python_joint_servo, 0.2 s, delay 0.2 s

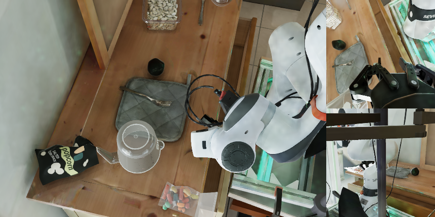R joints 40 -25 27 -166 -15 115 2, 175 144 59, 16 -58 -80, -90 24 -36, 57. Camera 172 698 1122, 14 -47 -87, -96 -29 0
arm.servo_j([0.690, -0.433, 0.467, -2.894, -0.255, 2.003, 0.042])
arm.gripper.move(0.057)

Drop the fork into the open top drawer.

arm.servo_j([0.391, -0.358, 0.228, -2.762, -0.211, 2.125, 0.140])
arm.gripper.move(0.024)
